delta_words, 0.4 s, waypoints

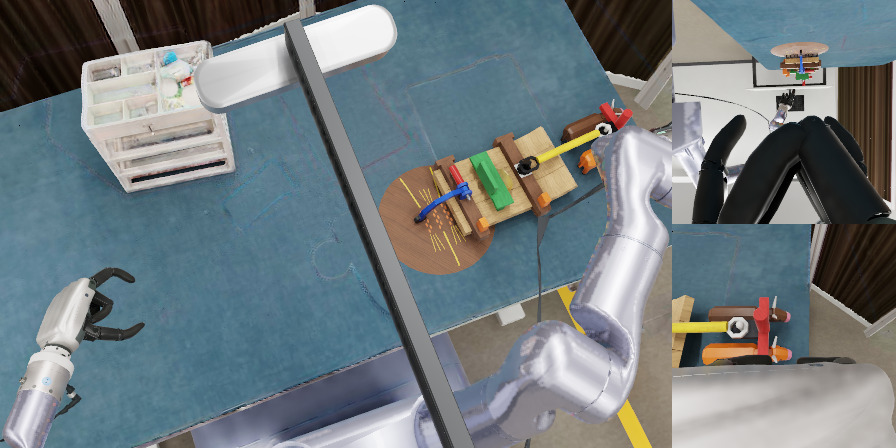R 575 1128 603, -25 76 60, 91 -2 41, 22, tips -13 98 110, -31 114 141, -31 74 86, -43 74 67, -58 71 57. L -308 1067 272, 90 34 28, -28 -3 96, 65, tips 25 85 130, 44 136 145, 34 77 77, 47 83 63, 62 81 51. Camera 1262, 0 94 35, 100 0 0

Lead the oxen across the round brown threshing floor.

done
